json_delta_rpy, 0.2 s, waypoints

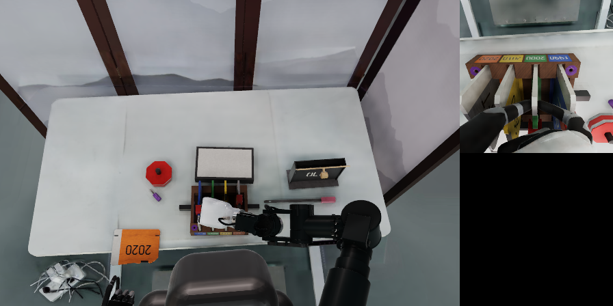R 332 20 113, 17 -1 -98, 1 100 -1, 5, tips -28 137 180, -33 160 188, -34 130 137, -57 132 135, -75 133 133. L 167 315 34, 99 16 0, 0 0 -100, 29, tips 48 127 182, 54 172 190, 48 129 136, 70 131 131, 89 132 128. Camera 1 -12 1275, 43 -2 -90, -1 -100 2

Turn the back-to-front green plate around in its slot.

{"right": {"position": {"x": -1.1, "y": 0.7, "z": -5.0}, "rotation": {"roll": 0.0, "pitch": 0.3, "yaw": 0.1}, "grip": 0.00, "thumb": {"thumb_x": 0.0, "thumb_y": -0.1, "thumb_z": 0.1}, "index": {"index_x": 0.0, "index_y": 0.1, "index_z": 0.0}}, "left": {"position": {"x": 0.1, "y": 0.2, "z": 0.1}, "grip": 0.37, "thumb": {"thumb_x": -0.1, "thumb_y": 0.4, "thumb_z": -0.2}, "index": {"index_x": -0.1, "index_y": -0.5, "index_z": -0.1}, "little": {"little_x": 0.0, "little_y": 0.0, "little_z": -0.1}}}
